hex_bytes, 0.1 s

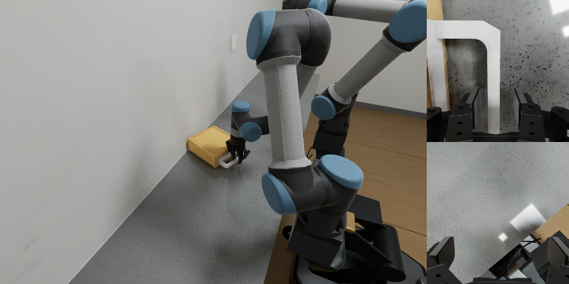R 351 376 1221, 1 100 -2, 93 0 37, 85. L 115 754 898, 0 100 0, 70 0 -71, 32. Camera 798, 0 59 81, 100 0 0

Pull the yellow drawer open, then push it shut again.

800800800800800800000800800800800800800A95
